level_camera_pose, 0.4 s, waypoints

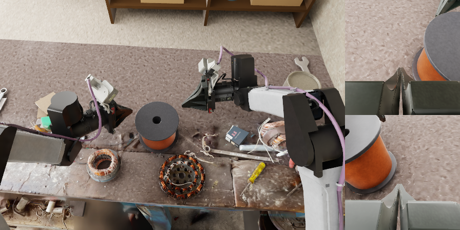R 37 648 466, -99 15 1, 3 14 99, 0. L -133 632 430, 74 21 64, 66 -3 -75, 0. Camera 715, 0 84 55, 100 0 0
R509662367401515501503514599000 L467658357574521564566497425000

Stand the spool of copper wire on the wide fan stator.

R514659359400508495495501600080 L461656353585517550552490415000
